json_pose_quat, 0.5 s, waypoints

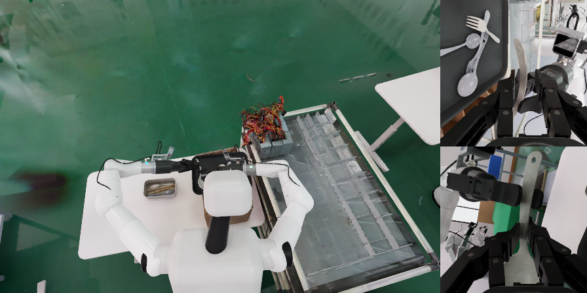R 441 79 440, 7 98 -16, 25 -17 -95, 9. L 475 85 448, 19 -92 -34, 5 -34 94, 23. Camera -107 -27 1581, 52 0 -85, -3 -100 -2
{"right": {"position": [0.441, 0.079, 0.440], "rotation": [0.639, -0.758, -0.071, -0.107], "gripper": 0.009}, "left": {"position": [0.475, 0.085, 0.448], "rotation": [0.571, 0.815, 0.076, 0.061], "gripper": 0.023}}

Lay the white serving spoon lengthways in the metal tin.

{"right": {"position": [0.441, 0.077, 0.440], "rotation": [0.640, -0.757, -0.074, -0.105], "gripper": 0.024}, "left": {"gripper": 0.000}}
